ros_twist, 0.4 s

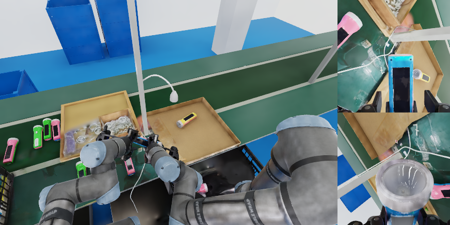R 407 96 226, 75 29 -59, -66 29 -69, 42. L 397 147 257, 64 -30 -71, 64 -30 71, 60. Camera -98 24 962, 70 -4 -72, -4 -100 1

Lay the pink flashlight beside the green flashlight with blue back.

right_twist: {linear: {x: 0.000, y: -0.001, z: 0.000}, angular: {x: 0.00, y: 0.00, z: 0.00}}
right_gripper: {position: 0.001}
left_twist: {linear: {x: 0.026, y: -0.009, z: -0.021}, angular: {x: 0.05, y: 0.06, z: 0.02}}
left_gripper: {position: 0.066}
